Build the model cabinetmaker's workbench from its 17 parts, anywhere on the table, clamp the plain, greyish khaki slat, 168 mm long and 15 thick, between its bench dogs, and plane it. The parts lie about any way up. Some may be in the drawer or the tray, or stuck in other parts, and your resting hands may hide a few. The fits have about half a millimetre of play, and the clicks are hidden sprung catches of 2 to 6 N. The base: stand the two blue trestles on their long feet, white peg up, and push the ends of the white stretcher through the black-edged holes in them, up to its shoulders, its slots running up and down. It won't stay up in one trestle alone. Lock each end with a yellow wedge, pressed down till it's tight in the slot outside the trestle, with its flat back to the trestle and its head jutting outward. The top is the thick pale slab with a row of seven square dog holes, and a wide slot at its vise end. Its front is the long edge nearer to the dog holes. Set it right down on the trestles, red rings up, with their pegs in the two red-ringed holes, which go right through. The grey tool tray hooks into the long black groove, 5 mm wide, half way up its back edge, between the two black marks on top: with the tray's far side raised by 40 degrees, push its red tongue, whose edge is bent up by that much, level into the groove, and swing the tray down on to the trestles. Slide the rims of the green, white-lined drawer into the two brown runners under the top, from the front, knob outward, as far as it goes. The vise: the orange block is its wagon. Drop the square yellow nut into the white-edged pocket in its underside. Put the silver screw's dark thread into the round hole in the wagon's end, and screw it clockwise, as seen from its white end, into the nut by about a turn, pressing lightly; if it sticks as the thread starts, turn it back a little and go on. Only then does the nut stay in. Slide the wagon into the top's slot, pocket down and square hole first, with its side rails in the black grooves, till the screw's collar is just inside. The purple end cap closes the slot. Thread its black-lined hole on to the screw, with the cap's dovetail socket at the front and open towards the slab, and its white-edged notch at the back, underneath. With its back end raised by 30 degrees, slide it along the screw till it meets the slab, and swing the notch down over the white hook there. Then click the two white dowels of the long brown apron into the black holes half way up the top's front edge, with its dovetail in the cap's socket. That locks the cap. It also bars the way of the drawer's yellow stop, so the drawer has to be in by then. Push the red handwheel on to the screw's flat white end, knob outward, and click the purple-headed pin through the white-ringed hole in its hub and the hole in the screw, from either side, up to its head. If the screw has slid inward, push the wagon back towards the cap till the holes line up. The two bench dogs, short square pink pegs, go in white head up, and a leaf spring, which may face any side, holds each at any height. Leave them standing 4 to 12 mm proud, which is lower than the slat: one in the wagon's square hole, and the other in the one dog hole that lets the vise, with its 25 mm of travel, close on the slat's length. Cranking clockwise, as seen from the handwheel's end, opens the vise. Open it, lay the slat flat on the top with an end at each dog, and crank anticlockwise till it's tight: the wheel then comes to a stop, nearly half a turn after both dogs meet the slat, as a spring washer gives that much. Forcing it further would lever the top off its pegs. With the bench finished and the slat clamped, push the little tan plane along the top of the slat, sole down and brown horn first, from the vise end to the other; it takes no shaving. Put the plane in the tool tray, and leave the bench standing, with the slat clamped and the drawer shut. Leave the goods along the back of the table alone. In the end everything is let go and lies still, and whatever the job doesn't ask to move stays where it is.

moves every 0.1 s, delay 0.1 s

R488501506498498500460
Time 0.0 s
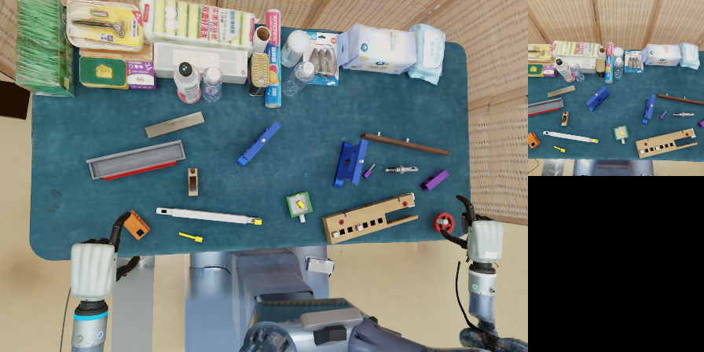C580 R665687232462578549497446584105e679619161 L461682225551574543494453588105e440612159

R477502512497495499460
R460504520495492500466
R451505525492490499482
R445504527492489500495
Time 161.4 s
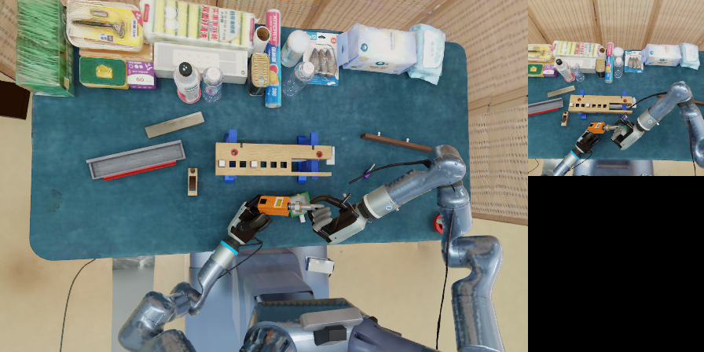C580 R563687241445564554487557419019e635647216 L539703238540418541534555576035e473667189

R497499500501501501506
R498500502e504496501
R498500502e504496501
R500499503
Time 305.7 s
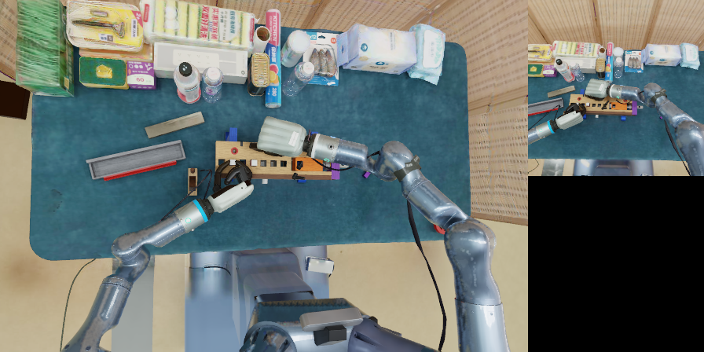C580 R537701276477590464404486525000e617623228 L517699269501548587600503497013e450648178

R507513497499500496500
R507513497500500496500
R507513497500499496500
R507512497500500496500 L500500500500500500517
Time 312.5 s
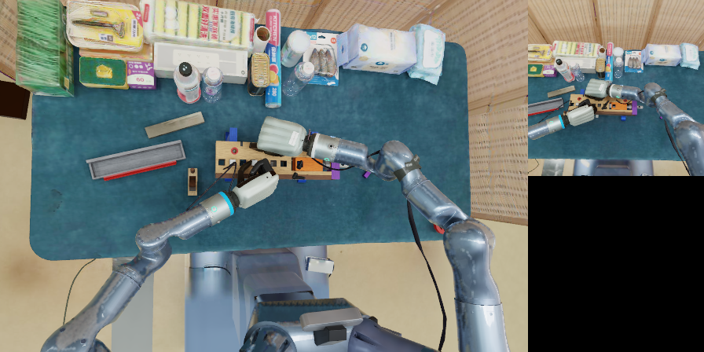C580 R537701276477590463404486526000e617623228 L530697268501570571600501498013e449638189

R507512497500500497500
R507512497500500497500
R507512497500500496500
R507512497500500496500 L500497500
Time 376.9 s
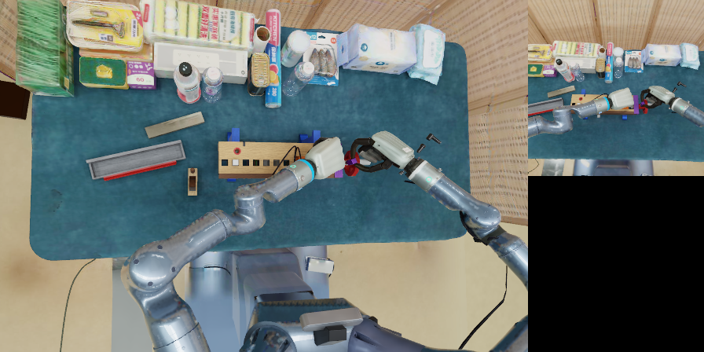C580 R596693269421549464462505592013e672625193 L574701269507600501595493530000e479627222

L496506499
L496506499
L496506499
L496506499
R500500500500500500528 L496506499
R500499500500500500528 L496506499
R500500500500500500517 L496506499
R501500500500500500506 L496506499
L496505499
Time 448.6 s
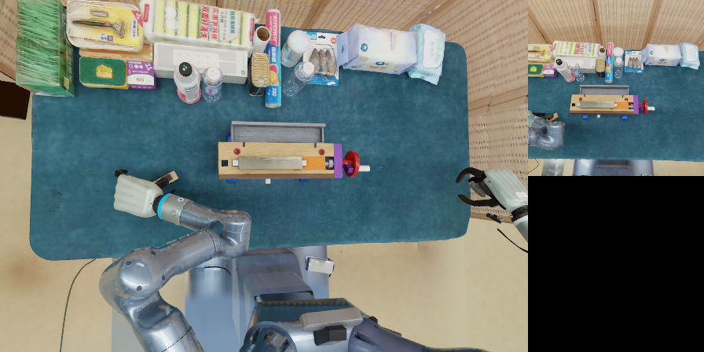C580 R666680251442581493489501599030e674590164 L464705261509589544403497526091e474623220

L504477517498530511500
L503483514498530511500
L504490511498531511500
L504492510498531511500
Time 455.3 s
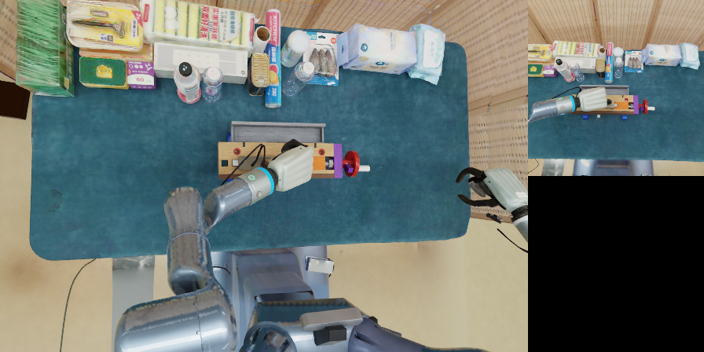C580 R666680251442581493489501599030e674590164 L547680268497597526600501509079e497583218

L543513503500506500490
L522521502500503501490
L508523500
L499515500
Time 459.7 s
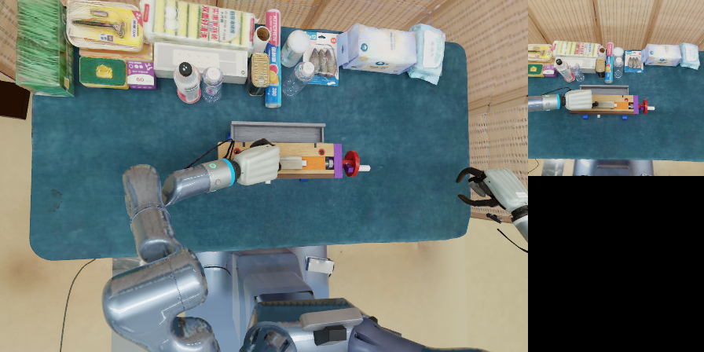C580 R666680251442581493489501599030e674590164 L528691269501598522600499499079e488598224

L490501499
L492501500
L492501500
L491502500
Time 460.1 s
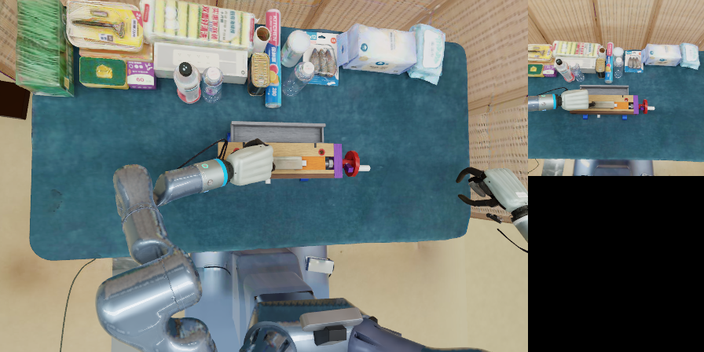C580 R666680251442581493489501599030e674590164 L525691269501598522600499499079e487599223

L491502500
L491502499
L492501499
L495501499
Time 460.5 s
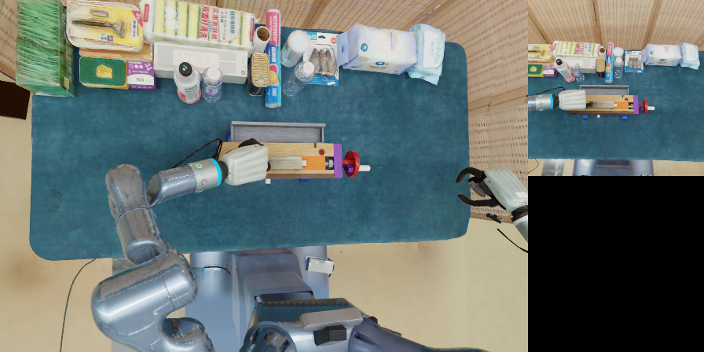C580 R666680251442581493489501599030e674590164 L522691269501598522600499499079e485600223

L497502500
L498502500
L498502500
L500500500
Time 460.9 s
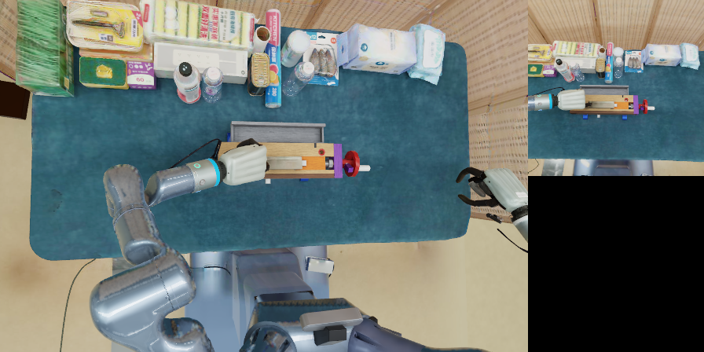C580 R666680251442581493489501599030e674590164 L522691269501598522600499499079e485600223

hold
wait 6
L500491500
L500481500
L519484511501501499490
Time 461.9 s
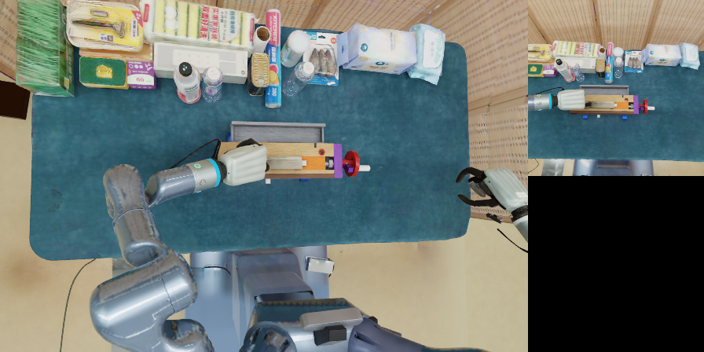C580 R666680251442581493489501599030e674590164 L521690269500598521600500500079e486599223

L539493520502501498490
L550500525502501498490
L551503527501501498490
L552506527
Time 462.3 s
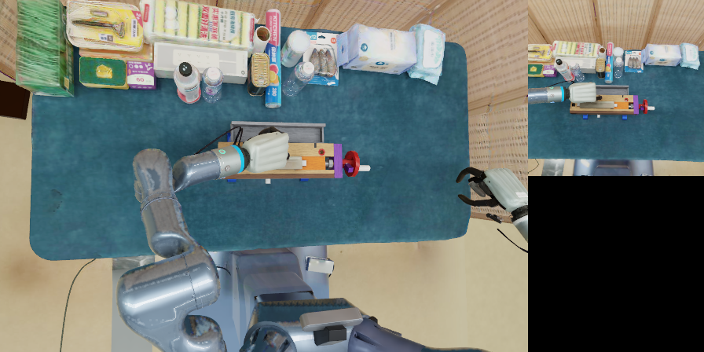C580 R666680251442581493489501599030e674590164 L538688279501598522600499499079e495600225

L552508526502501498490
L541517520
L529526514
L513528506
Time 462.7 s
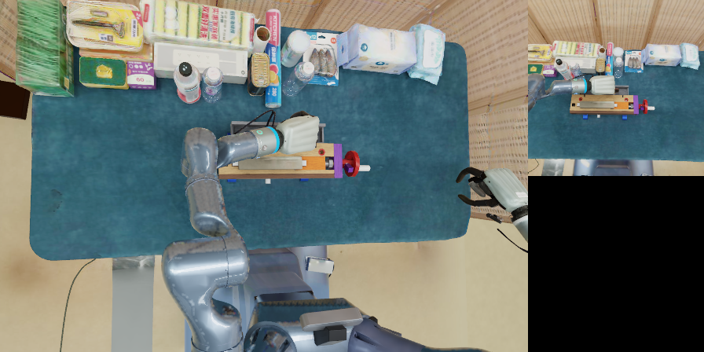C580 R666680251442581493489501599030e674590164 L555695288502597524600498498079e503611228

L505524501
L502512500
L501504499
L501498500
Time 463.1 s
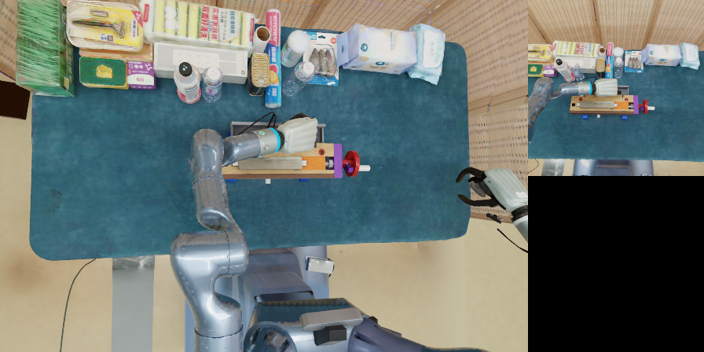C580 R666680251442581493489501599030e674590164 L555702288502597523600498498079e504619228

L502498500
L502498500
L502498501
L502498500
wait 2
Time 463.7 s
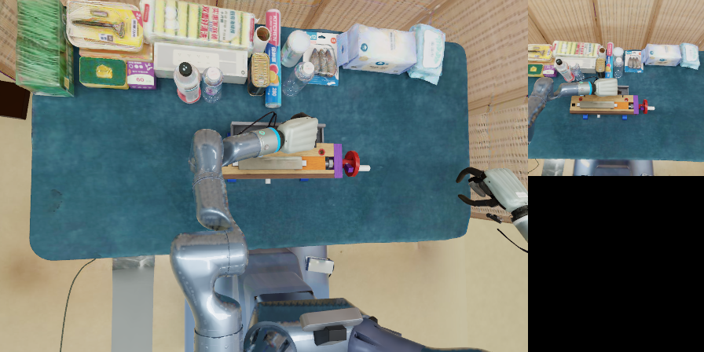C580 R666680251442581493489501599030e674590164 L556702288503597523600498498079e504619228

L501502501
L500505501
L499506499
L499503499
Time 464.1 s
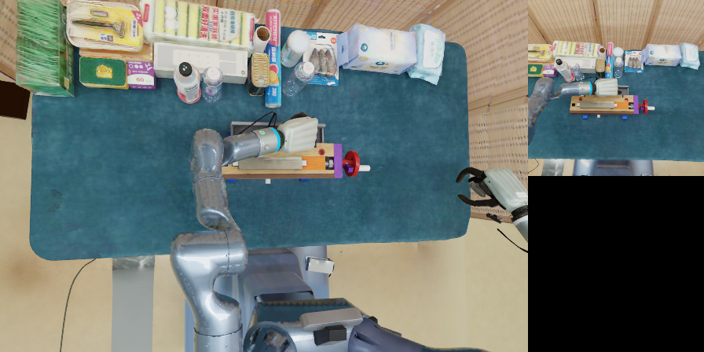C580 R666680251442581493489501599030e674590164 L556703288503597524600497498079e504620228

hold
hold
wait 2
L500501499500500500529
L500501499500500500529
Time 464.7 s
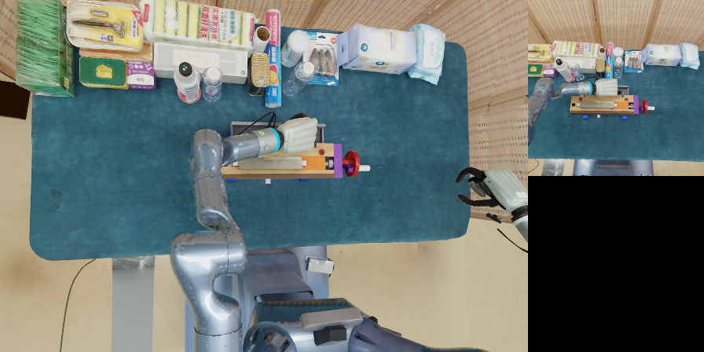C580 R666680251442581493489501599030e674590164 L556703288503597524600497498079e504620228

L500500499500500500522
L500500500500500500505
hold
hold
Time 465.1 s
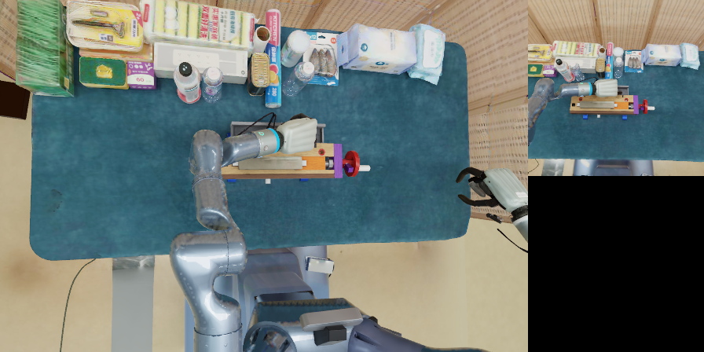C580 R666680251442581493489501599030e674590164 L556703288503597524600497498094e504620228

hold
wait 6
L500489499
L499478497
L482472493501499499500
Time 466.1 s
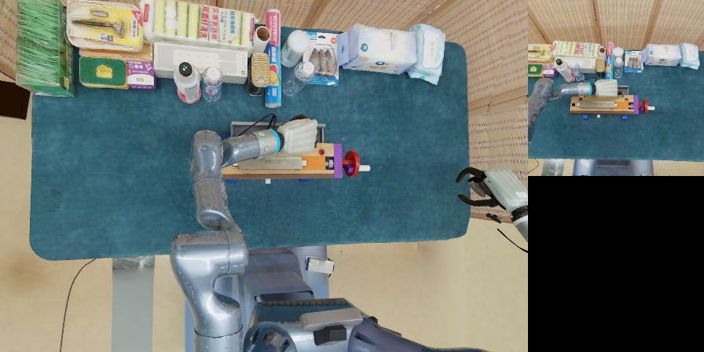C580 R666680251442581493489501599031e674590164 L556701287503597523600497498094e503617228

L465474487500497499500
L451481483499494499500
L446485481500494498500
L442489480499494499500
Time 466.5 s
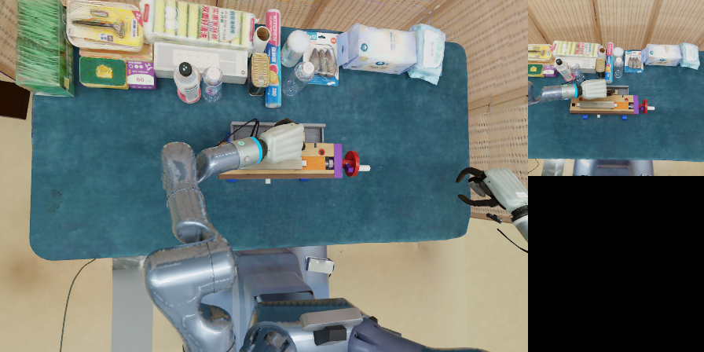C580 R666680251442581493489501599031e674590164 L538691279504597523600495504094e495603226

L443490480499494499500
L443491480500494499500
L442492479499494499500
L443491478499494499500
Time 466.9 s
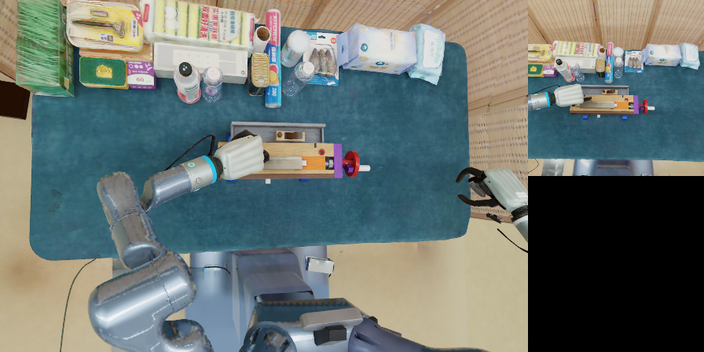C580 R666680251442581493489501599031e674590164 L514687271504598522599493513094e482599221

L443491478500495499500
L443492478500495498500
L442492479499494499500
L443492478499494499500
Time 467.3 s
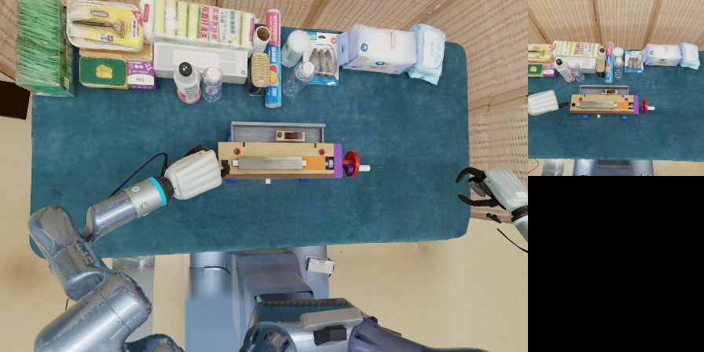C580 R666680251442581493489501599031e674590164 L494684263504598522598491520094e471599216

L443491478500494499500
L448493479499495499500
L452493482499496499500
L465495486500497499500
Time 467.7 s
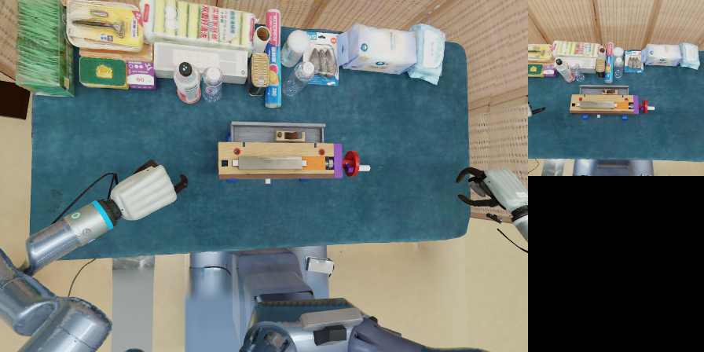C580 R666680251442581493489501599031e674590164 L472681254504598521595490528094e460603209

L475497490500497499500
L489498496
L497499499
hold
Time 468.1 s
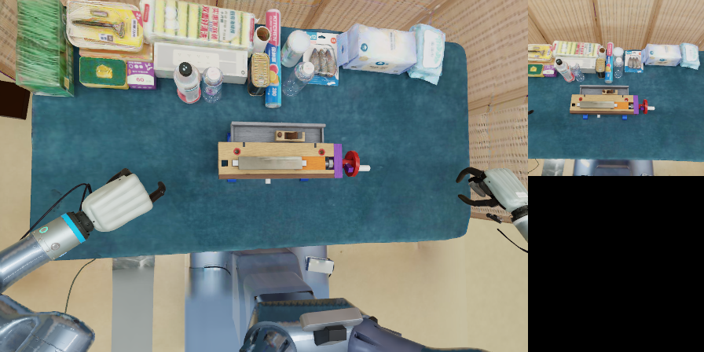C580 R666680251442581493489501599031e674590164 L463680250504598520594490532094e455606204

hold
hold
hold
hold
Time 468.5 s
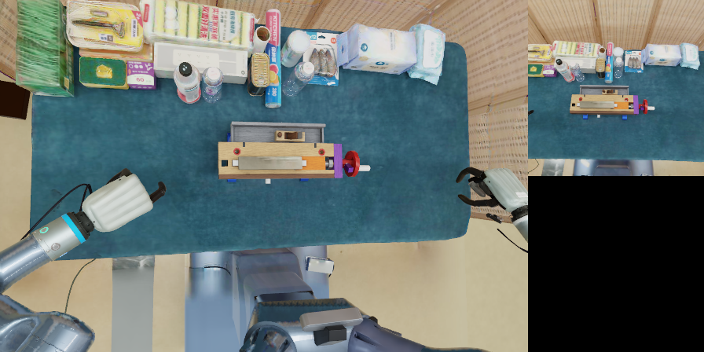C580 R666680251442581493489501599031e674590164 L463680250504598520594489532094e455606204

hold
hold
hold
hold
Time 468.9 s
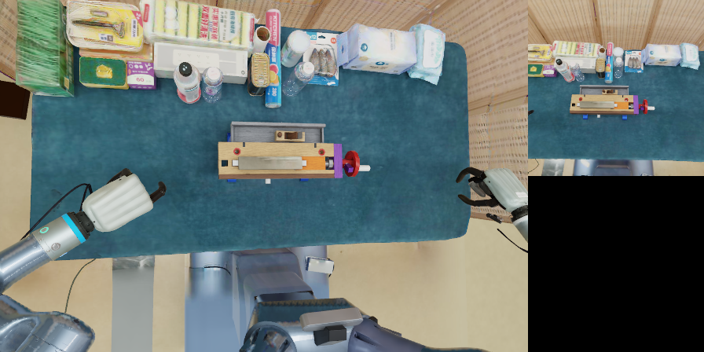C580 R666680251442581493489501599031e674590164 L463680250504598520594489532094e455606204

hold
hold
hold
hold
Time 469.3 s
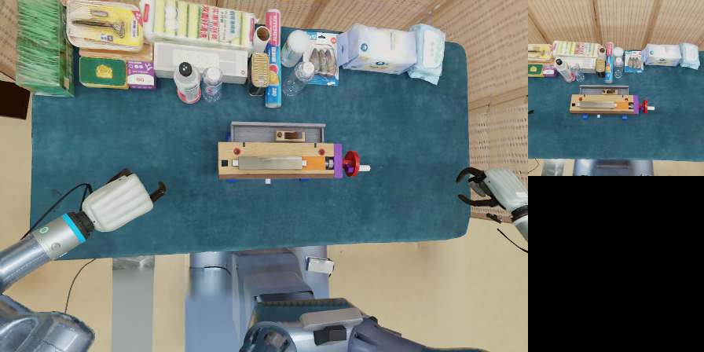C580 R666680251442581493489501599031e674590164 L463680250504598520594489532094e455606204

done
